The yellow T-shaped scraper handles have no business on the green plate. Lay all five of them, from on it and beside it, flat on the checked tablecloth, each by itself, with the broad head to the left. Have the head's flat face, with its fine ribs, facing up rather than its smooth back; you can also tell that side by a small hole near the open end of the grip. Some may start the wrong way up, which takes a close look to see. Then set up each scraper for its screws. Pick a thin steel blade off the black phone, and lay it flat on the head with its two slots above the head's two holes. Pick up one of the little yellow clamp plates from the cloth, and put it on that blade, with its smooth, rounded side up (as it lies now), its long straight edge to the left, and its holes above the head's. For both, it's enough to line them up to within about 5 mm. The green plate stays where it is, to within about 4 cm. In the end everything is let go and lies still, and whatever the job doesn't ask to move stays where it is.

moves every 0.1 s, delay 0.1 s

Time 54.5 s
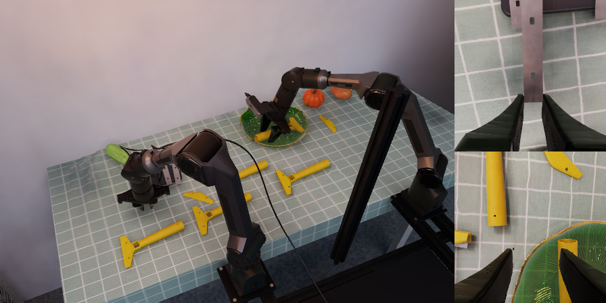C545 R534734501471595493454493589046 L440747433496598520597500523017

R519498519498499500500 L505494465
R520499520497499499500 L505494462501499498500
R521499522497498500500 L506494460501498497500
R521499523497498500500 L506494461500498497500
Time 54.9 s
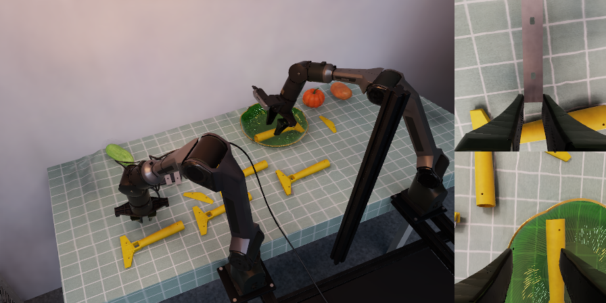C545 R539734509470595491455494589046 L441746421497598520597498524017

R518500521 L506495465
R516501519 L506496468500499498500
R515503517 L506496470500499498500
R514504515 L506497472501499497500
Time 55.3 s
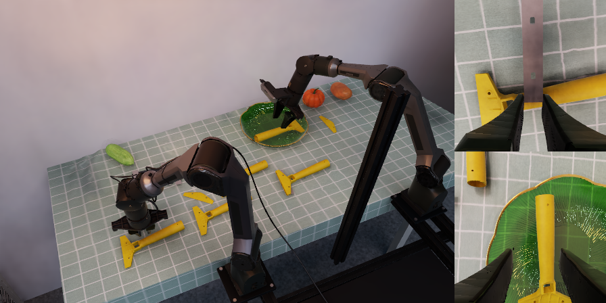C545 R545734516469595490454494589046 L442745410498598520596497526017

R512505514 L506497475501499497500
R511505513 L506497477500499497500
R510505512 L506497480500499497500
R510505511 L506498481500499497500
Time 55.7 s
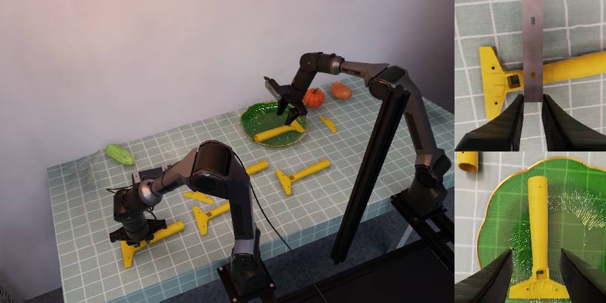C545 R548735521469595490454494589046 L442744403499598520596495528017

R509505510 L506499482
R508505508 L506499484500499497500
R506504505 L506499488
R505505504 L506499489
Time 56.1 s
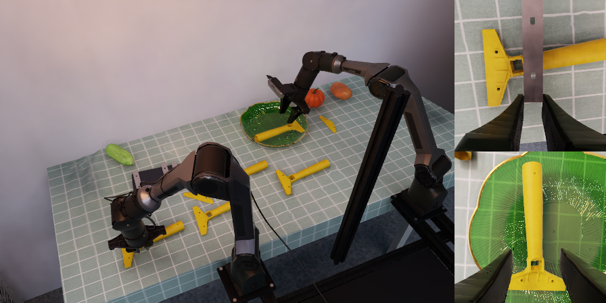C545 R550736524469595490454494589046 L442744399500598521595494529017

R504505504 L506500489
R504505504 L505500489
R503506503 L506501489500500497500
R503506502 L506502490500499497500
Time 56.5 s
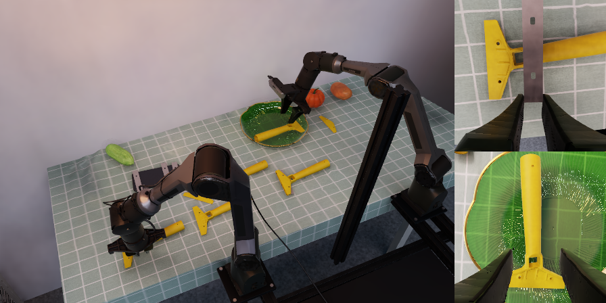C545 R551737525469595490454495589046 L443744396500598521595493530017

R502505501 L506502492500500497500
R501504501 L505502495500500497500
R502503500 L506502496499500497500
R502503500 L506502497499500497500
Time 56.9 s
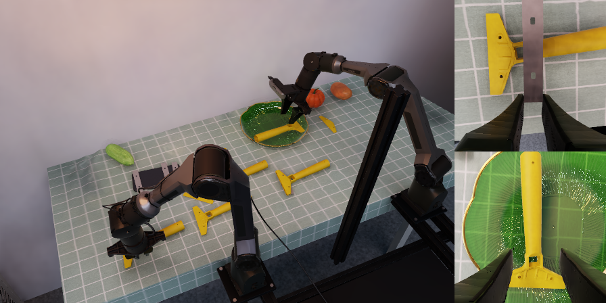C545 R552738525470595489454495588046 L443745395501598521595493530017

R501502500 L505501497
R501502500 L505501497
L505501498
L503501498
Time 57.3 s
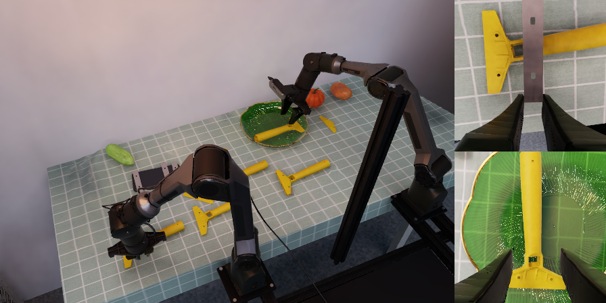C545 R552738526470595489454495588046 L444745394502598521595492530017

hold
hold
hold
hold
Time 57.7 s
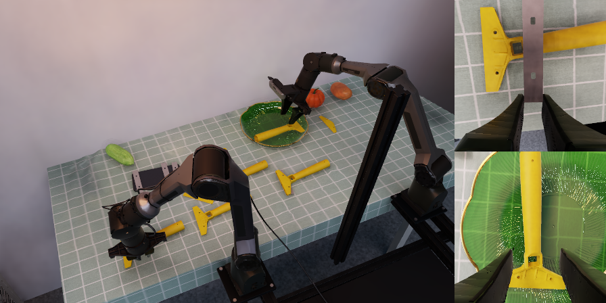C545 R552738526470595489453495588046 L444745394503598520595491530017

hold
R498506498500499498500 L494501498
R496512497500499497500 L487502495500501501500
R492523494501498495500 L476508490
R491532494502498495500 L465512486500503504500
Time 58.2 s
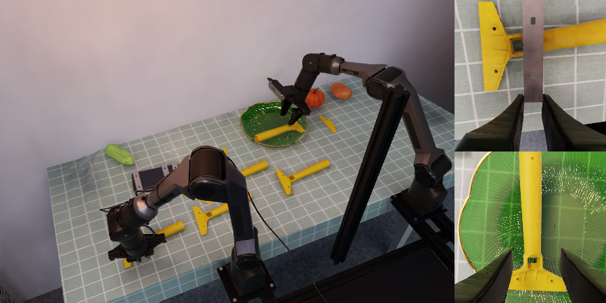C545 R552741526471595488453497588046 L443747393505598521594489531017

R491528494502498496500 L470515489500503504500
R493521498503499498500 L478516493500503504500
R496513499 L485511497500502505500
R498509500 L487506499500501505500
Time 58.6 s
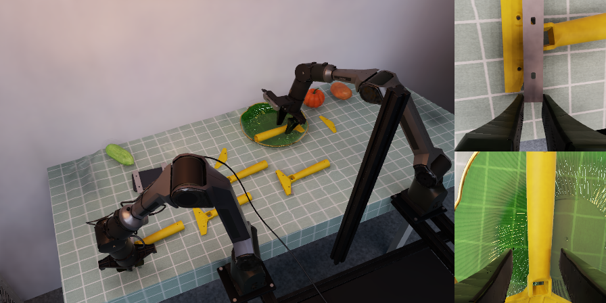C545 R549748523475596487450499587046 L438752390506598520595489528017

R499507500 L489501500500500504500
R500506500 L491500501500499503500
R501505500501501498495 L491499501500499503500
R501504500501501499495 L491499501500500503500
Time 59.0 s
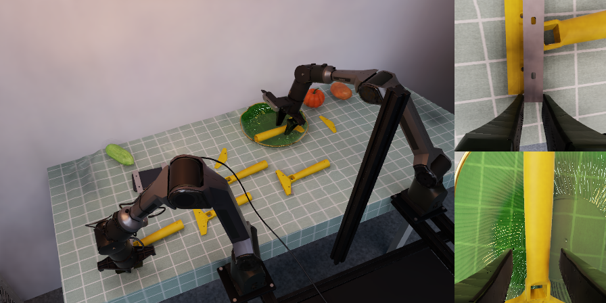C545 R549749523475596488450498587045 L437753389505598520596490527017

R501504500501500499492 L491499501500500503500
R500503500501500499492 L491499501500500503500
R500501500501500499492 L493499501500500503500
R500501500501500500492 L495499501
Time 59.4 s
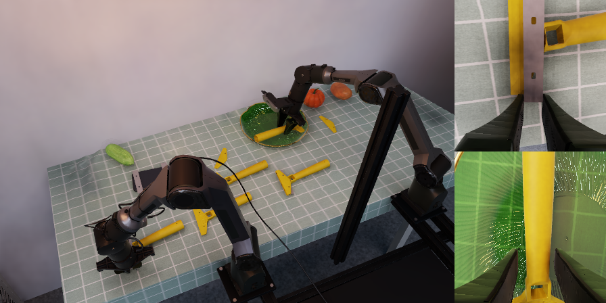C545 R549750523475596489451498587034 L436754389504598520596491528017

R500501500500500500492 L497498501
R500500500500500500492 L498498501
R500499499500500500492
R500499499500500500492
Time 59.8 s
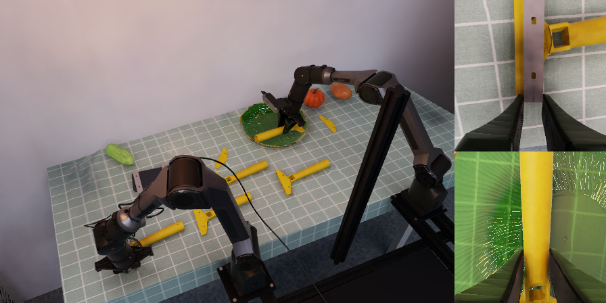C545 R549751524475596489451497587024 L435754389502598520596492528017

R500499499499500500495
R500499499499500500495
R500499499500500500506
hold
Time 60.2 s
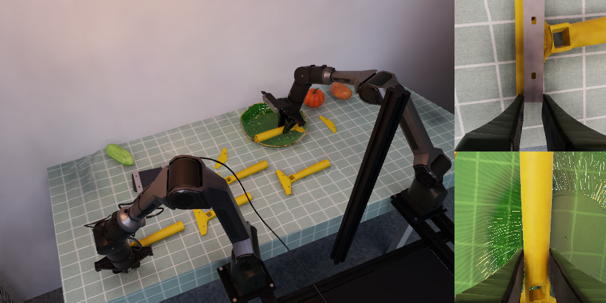C545 R549751524475596489451497587023 L434754389502598520596492528017

L501500500500500500514
L500500500500500500513
L501500500500500500507
hold
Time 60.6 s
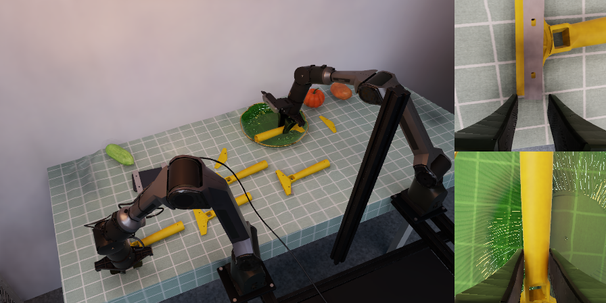C545 R549751524475596489451497587023 L434754389502598520596492528029

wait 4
L500498500
R500500500 L500496500
R500493500 L501491501
R500486500 L501487502
R502476500500505500500 L501487510
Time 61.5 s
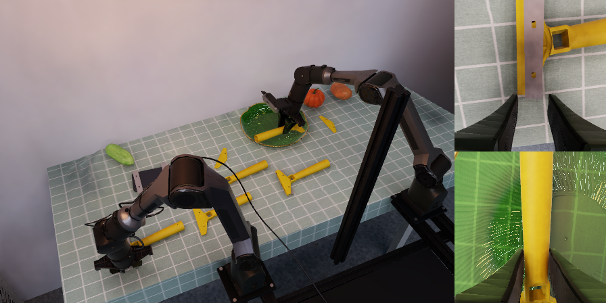C545 R549750523476596489451498587023 L434751390501598521596493528029

R503467501501510500500 L500488518
R512469502502517500500 L500490527499500500500
R521475500502522500500 L500491532
R528486499501525500500 L500493534
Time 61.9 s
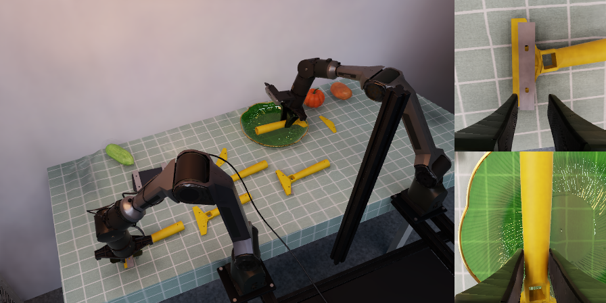C545 R552741521476597492465498594023 L434748398501598521596493528029

R529492501502526500500 L499494533499499500500
R529495504503526501500 L498494532
R529496505503526501500 L497495530499498501500
R527497506503527501500 L497495529
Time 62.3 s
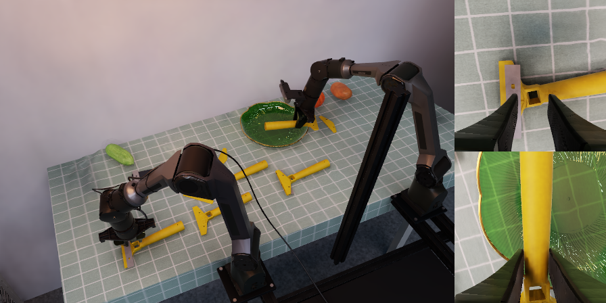C545 R561739519476597499489498599023 L435747408501598521596493529029

R526498506503527501500 L497496527
R524499506504527500500 L496497526499499502500
R524499506504526500500 L496498525
R522499506503526500500 L496500523
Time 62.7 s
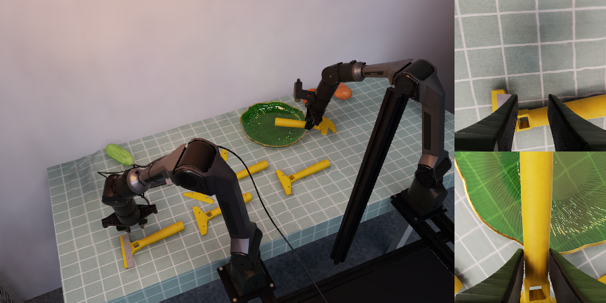C545 R570739518479598507518496598023 L435745417501598521595493529029

R521499506503526501500 L496501522498499502500
R519500506503527501500 L495501521
R519500505503526500500 L495501520
R517500505503526500500 L495501519
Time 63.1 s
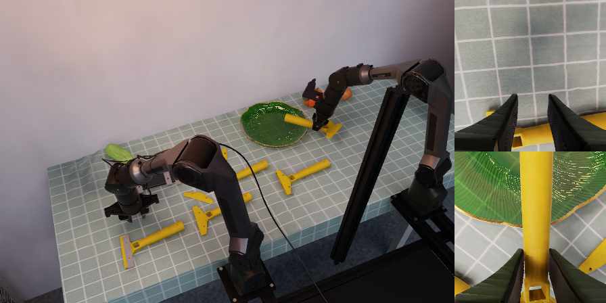C545 R577740517485598514546494589023 L434744425500598520595494530029

R516501505503526500500 L496501518
R515501504503526501500 L497502517498499501500
R514501504503525501500 L497502516
R513501503503525500500 L497502516
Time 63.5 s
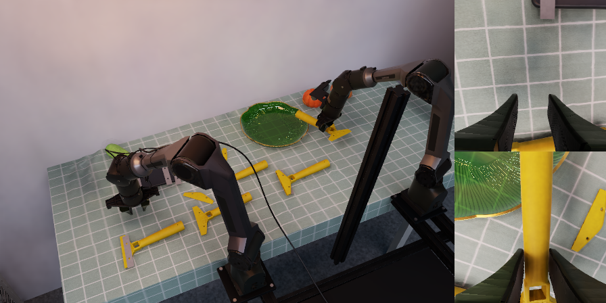C545 R584741517492598519570492571023 L434744431499598519595495530029

R512501504502525500500 L497502515
R512501503502525500500 L497502514499499501500
R513501502501525499500 L497502513
R513502501501525499500 L497502513
